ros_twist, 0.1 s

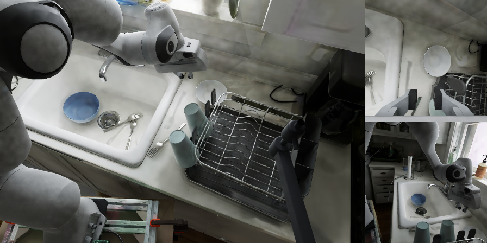R 500 -336 161, -8 -32 -94, -21 -92 33, 25. Camera -113 -349 848, 51 2 -86, 4 -100 0

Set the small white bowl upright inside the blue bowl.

twist: {linear: {x: 0.039, y: -0.036, z: -0.141}, angular: {x: 0.03, y: 0.00, z: -0.02}}
gripper: {position: 0.026}
